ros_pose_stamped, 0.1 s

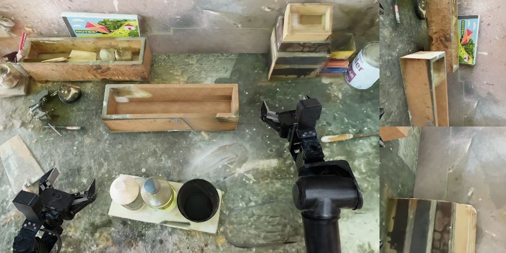R 563 -229 126, 95 13 -29, 14 -99 2, 107. L 353 324 121, 93 -26 -28, -26 -97 4, 107. Camera 149 -1 891, 39 4 -92, 1 -100 -4
right_pose: {position: {x: 0.5632, y: -0.2289, z: 0.1263}, orientation: {x: -0.801, y: -0.062, z: -0.595, w: 0.033}}
right_gripper: {position: 0.1066}
left_pose: {position: {x: 0.3526, y: 0.3242, z: 0.1205}, orientation: {x: 0.793, y: -0.092, z: 0.594, w: 0.094}}
left_gripper: {position: 0.1066}

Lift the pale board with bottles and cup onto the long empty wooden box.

right_pose: {position: {x: 0.5512, y: -0.2329, z: 0.1237}, orientation: {x: -0.800, y: -0.067, z: -0.595, w: 0.041}}
left_pose: {position: {x: 0.3492, y: 0.3220, z: 0.1197}, orientation: {x: 0.792, y: -0.100, z: 0.594, w: 0.099}}
